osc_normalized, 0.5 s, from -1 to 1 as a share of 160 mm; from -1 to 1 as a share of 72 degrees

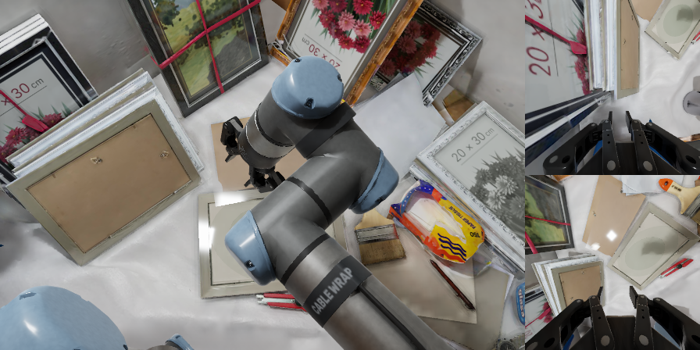R 491 155 292, 2 32 -95, -67 -70 -25, 55. L 409 649 261, -4 -14 -99, -68 -72 13, 30. Camera 210 77 972, 38 5 -93, 13 -99 0

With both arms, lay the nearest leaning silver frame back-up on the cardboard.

[0.000, 0.000, 0.000, 0.000, 0.000, 0.000, -0.25, 0.104, -0.128, -0.264, -0.004, 0.009, 0.000, 0.32]
